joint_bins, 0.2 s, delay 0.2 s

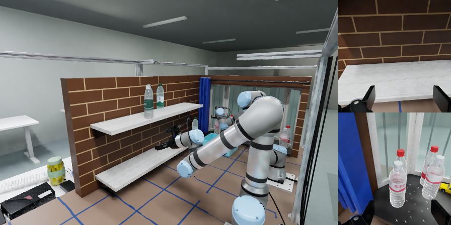R joints 59 -67 108 -191 -120 17, 612 -744 288, 37 -83 -42, -91 -41 -1, 87. L joints -85 -88 -135 17 81 4, 568 253 319, 90 -7 -42, -8 -100 0, 88. Camera -125 1032 774, 61 -76 -22, -78 -62 0

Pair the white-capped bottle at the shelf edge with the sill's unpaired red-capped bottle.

128 128 128 128 128 128 254 128 128 128 128 128 128 255
